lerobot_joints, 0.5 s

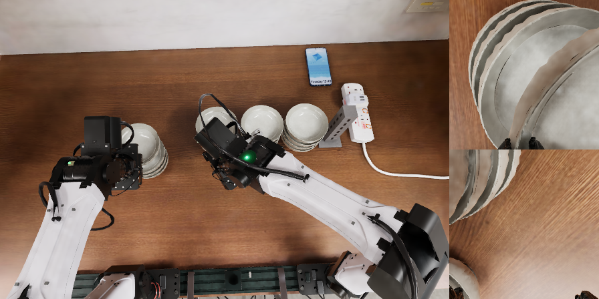R joints 47 97 76 -46 4 102, 278 36 140, 30 24 -92, -76 -52 -39, 51. L joints -1 73 54 -49 1 -90, 284 246 142, 36 -1 -93, 93 -1 36, 9. Camera 66 24 793, 36 0 -93, -4 -100 -1
{"right_j1.pos": 47.0, "right_j2.pos": 97.3, "right_j3.pos": 75.5, "right_j4.pos": -46.4, "right_j5.pos": 3.6, "right_j6.pos": 102.0, "right_grip.pos": 55, "left_j1.pos": -1.0, "left_j2.pos": 73.2, "left_j3.pos": 54.0, "left_j4.pos": -49.3, "left_j5.pos": 0.5, "left_j6.pos": -90.1, "left_grip.pos": 10}

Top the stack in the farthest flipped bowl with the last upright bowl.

{"right_j1.pos": 47.0, "right_j2.pos": 97.3, "right_j3.pos": 75.5, "right_j4.pos": -46.4, "right_j5.pos": 3.6, "right_j6.pos": 102.1, "right_grip.pos": 55, "left_j1.pos": -0.9, "left_j2.pos": 74.6, "left_j3.pos": 51.6, "left_j4.pos": -47.9, "left_j5.pos": 1.1, "left_j6.pos": -89.7, "left_grip.pos": 0}
